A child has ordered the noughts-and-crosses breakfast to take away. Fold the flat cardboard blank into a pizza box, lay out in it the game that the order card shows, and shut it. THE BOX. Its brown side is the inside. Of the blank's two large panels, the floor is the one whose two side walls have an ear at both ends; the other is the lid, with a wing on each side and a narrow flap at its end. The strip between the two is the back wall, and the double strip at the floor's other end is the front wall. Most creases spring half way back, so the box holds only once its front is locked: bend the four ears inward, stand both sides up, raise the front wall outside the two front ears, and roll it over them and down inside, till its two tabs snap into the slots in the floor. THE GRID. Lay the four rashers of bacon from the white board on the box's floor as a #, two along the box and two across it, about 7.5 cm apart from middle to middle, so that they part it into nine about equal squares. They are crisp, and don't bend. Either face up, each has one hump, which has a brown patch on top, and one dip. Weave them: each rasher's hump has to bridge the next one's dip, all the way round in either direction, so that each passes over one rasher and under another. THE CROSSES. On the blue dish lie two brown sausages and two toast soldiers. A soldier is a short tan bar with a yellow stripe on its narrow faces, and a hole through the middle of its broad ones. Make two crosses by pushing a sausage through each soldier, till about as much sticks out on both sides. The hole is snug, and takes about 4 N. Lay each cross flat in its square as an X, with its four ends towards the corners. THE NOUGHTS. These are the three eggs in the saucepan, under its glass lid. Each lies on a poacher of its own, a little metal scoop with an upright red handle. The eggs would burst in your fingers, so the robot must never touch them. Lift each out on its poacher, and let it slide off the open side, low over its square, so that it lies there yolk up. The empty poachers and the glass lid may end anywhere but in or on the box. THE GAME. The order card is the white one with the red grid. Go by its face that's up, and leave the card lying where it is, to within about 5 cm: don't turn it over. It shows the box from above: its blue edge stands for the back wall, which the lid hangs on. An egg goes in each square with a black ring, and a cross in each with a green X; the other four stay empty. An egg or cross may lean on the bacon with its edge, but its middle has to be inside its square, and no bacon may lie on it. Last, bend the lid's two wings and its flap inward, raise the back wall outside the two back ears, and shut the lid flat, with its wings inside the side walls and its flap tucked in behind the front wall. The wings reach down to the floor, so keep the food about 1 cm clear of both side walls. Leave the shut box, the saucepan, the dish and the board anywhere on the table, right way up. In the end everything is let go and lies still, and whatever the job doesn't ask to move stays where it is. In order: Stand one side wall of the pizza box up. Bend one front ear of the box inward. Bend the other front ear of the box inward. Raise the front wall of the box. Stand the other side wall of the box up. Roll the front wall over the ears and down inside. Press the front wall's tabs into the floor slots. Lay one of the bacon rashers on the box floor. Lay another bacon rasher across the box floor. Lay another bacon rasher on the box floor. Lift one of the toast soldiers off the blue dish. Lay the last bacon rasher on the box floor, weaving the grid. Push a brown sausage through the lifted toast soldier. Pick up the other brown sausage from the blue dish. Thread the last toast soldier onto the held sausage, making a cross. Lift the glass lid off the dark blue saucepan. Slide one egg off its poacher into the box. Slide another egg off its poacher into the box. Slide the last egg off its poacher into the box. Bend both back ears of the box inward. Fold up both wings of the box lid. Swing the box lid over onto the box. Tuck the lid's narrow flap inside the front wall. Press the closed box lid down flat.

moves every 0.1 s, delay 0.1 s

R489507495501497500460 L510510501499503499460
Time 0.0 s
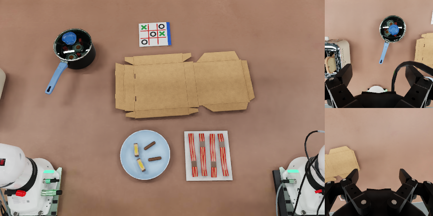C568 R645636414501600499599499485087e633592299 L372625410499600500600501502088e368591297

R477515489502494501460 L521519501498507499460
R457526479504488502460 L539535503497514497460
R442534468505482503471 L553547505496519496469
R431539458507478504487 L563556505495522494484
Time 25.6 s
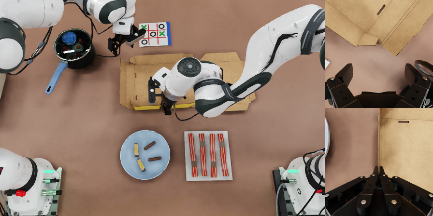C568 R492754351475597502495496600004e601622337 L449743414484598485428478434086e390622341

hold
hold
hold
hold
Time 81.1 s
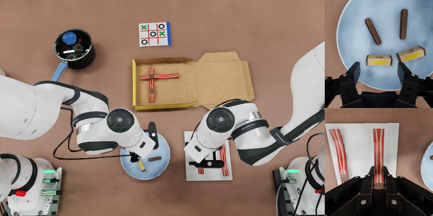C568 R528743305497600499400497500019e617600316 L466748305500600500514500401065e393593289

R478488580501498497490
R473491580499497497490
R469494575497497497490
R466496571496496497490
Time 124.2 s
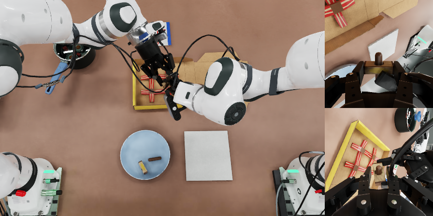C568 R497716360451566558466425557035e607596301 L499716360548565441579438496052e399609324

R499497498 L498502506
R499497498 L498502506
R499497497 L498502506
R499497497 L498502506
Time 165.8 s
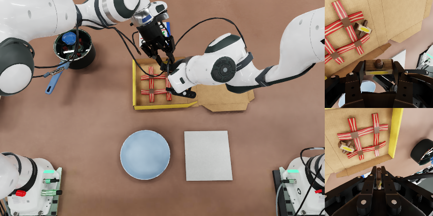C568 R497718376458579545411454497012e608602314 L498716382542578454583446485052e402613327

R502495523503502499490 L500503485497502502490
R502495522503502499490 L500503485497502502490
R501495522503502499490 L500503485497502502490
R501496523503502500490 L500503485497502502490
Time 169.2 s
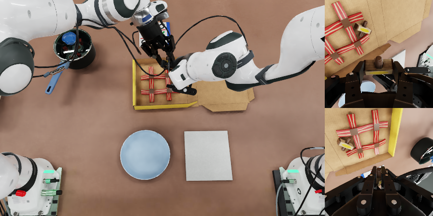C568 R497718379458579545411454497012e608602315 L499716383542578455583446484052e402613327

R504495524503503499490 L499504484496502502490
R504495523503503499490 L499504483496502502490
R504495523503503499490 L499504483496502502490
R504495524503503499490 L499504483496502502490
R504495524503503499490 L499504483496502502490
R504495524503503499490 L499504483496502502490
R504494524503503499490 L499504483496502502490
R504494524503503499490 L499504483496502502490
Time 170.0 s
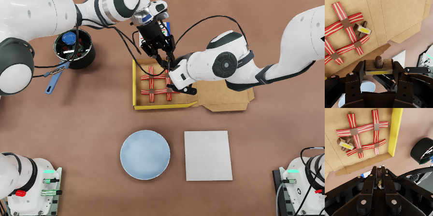C568 R497717379457579545411454497012e608602315 L499716383543578455583446484052e402613327

R504494524503503499490 L499504483496502502490
R504494524504503499490 L499504483496502502490
R504494524504503499490 L499504483496502502490
R504494524504503499490 L499504483496502502490
R503495524504503499490 L499504483496502502490
R503495525504503499490 L499504483496502502490
R503495525504503499490 L499504483496502502490
R503495526504503499490 L499504483496502502490
R503495526504503499490 L499504483496502502490
R503495527504503499490 L499504483496502502490
R503495527504503499490 L499504483496502502490
R503495527504503499490 L499504483496502502490
R503495527504503499490 L499504482496502502490
R503495527504503499490 L499504482496502502490
R503495527504503499490 L499504482496502502490
R503494527504503499490 L499504482496502502490
R503494527504503499490 L499504482496502502490
R503494527504503499490 L499504482496502502490
R503494527504503499490 L499504482496502502490
R503494526504503499490 L499504482496502502490
R503494526504503499490 L499504481496502502490
R503494526504503499490 L499504481496502502490
R503494526504503499490 L499504481496502502490
R503494526504503499490 L499504481496502502490
R503494526504503499490 L499504481496502502490
R503494526504503499490 L499504481496502502490
R503494526504503499490 L499504481496502502490
R503495526504503499490 L499504481496502502490
R500500500500500500490 L499504481496502502490
L499504481496502502490
R501500500 L499504482496502502490
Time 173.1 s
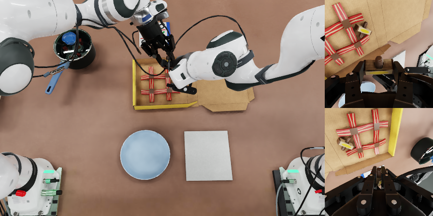C568 R497718379457579544411454497012e608602315 L499716383543579455583446484052e402613327

R502499501 L500504484496502502490
R503498502 L500503485497502502490
R504497502 L500503486497502502490
R504497502 L500503486497501502490
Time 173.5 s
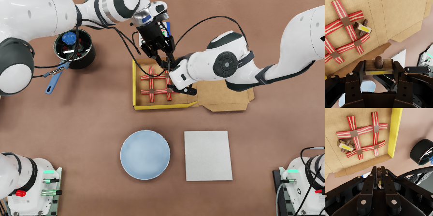C568 R497718378456579543412453497012e608602315 L498716382542578454583446485052e402613327

R505496502 L501503487497501501490
R506496501 L501503487497501501490
R506495501 L501503487497501501490
R507495500 L501503487497501501490
R507494500 L501503488497501501490
R508494500 L501502488497501501490
R509493499 L501502488497501501490
R509493500 L501502489497501501490
R508493500 L500502489498501501490
R508493501 L500502490
R508493501 L500503490
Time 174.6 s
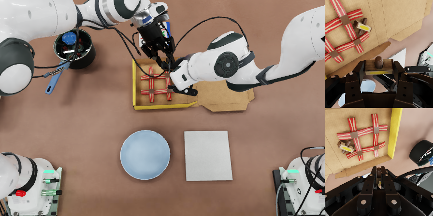C568 R497718377456579543412453496012e608602315 L498716381542578453583446484052e402613327

R508493501 L500503490
R508493501502502499490 L500503490
R508493501502502499490 L500503490
R508493501502502499490 L499503490
R507493501502502499490 L499501496
R507493502502502499490 L500499501
R507493502502502499524
R507493501502502499524
R507494501502502499524 L499500500498501502490
R508494501502502499513 L497503501498500502490
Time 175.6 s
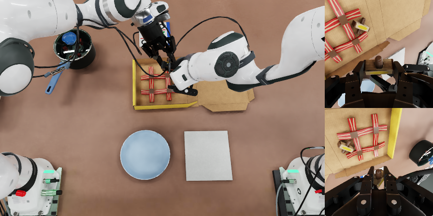C568 R497718377456579543412453496035e608602315 L500714380542577452582445483052e402613327

R507495501502502499500 L494507505499499503490
R507496501 L494509505
R507496500 L494509505
R507497500 L493509505
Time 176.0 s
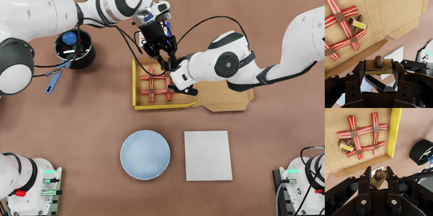C568 R498717377456579544412453496035e609601314 L500714380542577452583446485052e402614328

R506497500 L493509504
R503497500 L495506503
R500498499 L497504502
R501493492 L499502502
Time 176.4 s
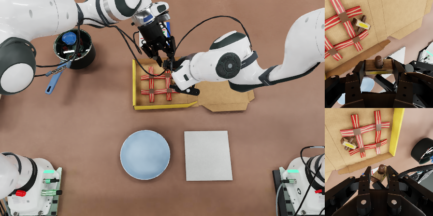C568 R500716379458578546411454497035e609600312 L498716380540577451584447485052e402615328

R503491483 L500499503
R506486477 L501498503
R509483475 L501498503
R511481474 L501498502
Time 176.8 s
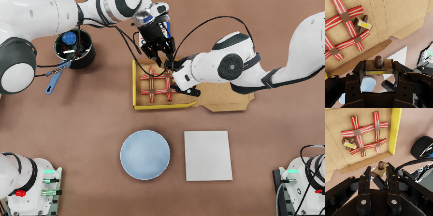C568 R501713375458578546412453499035e611598308 L498716381540578451584447485052e402615328

R511480474500497499500 L501499502
R508486481500496499500
R503492487500496500500
R507498494493504502464
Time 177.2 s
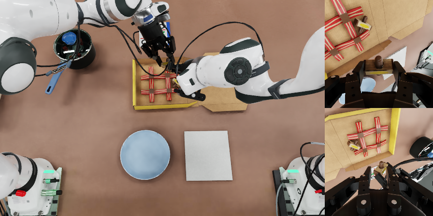C568 R504707370460579547411454500035e613594299 L498716381540578451584447484052e402615328

R506502497490507503464
R510503499486512504466
R509503499488510504483
R515502500484517504500
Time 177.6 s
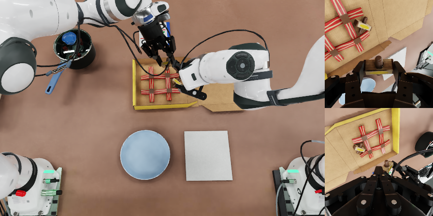C568 R508708370463583543413453516000e615593295 L499716381540578452584447484052e402615328

R520502500481524505500
R524501501478531504500 L494505502509509500490
R526500501477535503500 L488510506518518500490
R525499502478536502500 L485513507525528500490
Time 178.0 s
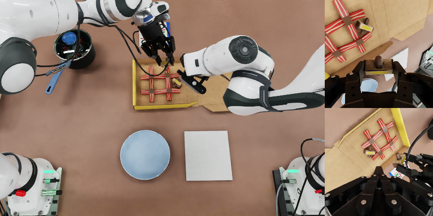C568 R517710370471590533425457550000e615592291 L497717383538580454583449479052e402615328

R523499503479537502500 L483512505527533501490
R520499506480539501500 L481511503527536502490
R519499508481541500500 L478511502526537504490
R518499509482542499500 L475511502524538506490
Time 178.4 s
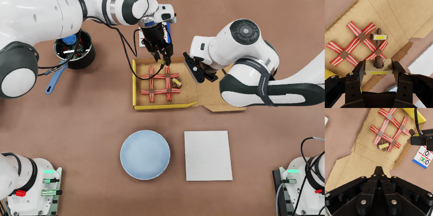C568 R528711370483596523454472584000e617591287 L494723387523592468571462441052e404614326

R517499510483542498500 L473511502523539507490
R516500510484542497500 L473512502521540509490
R515502510484542496500 L473512502519540511490
R521505512487534497500 L473512502517541513490
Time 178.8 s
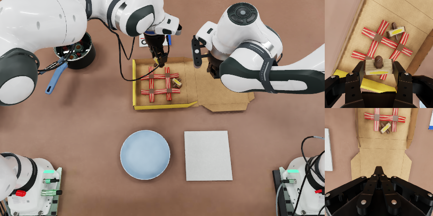C568 R539711371497599512496488599000e617591288 L489727391505599487544486411052e406612322

R527509515490526498500 L474512502515541515490
R544513518493515501500 L474512502513541517490
R558515519495507502500 L475513502511540518490
R572515519497502502500 L476514503509540520490
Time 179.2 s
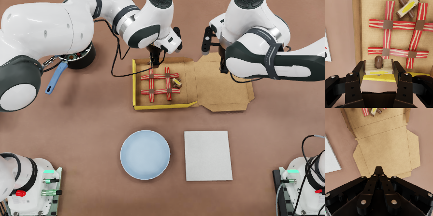C568 R552712374503600503524496597000e619591289 L483731394487599506505507400052e409612319

R580512519 L476515504508539522490
R580508518502497503500 L477518505506539525490
R577507516503496503500 L478521505504538527490
R562505513503496503500 L478523504502536529490
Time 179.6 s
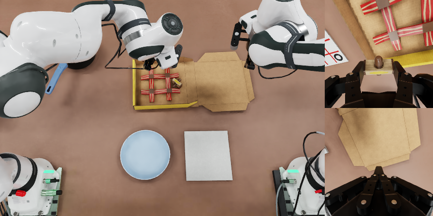C568 R579717379503600500528499596000e622591286 L477735396471592525463514408052e412613317

R548504512502496502500 L479525505501533530490
R524502509502496502500 L482529504500523522490
R506501508502495502500 L485533503499513514490
R496501508502495502500 L489525503498506508490
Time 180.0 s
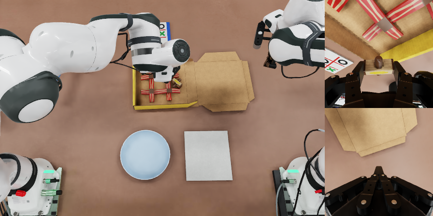C568 R595718380503600500528499596000e624590282 L472743398459582540435504424052e418617317

R493500508502495502500 L492515504498504505490
R493500508502495502500 L496506504498503503490
R493500508502495502500 L499501503498503502490
R494501506501496502500 L500500502498503502490
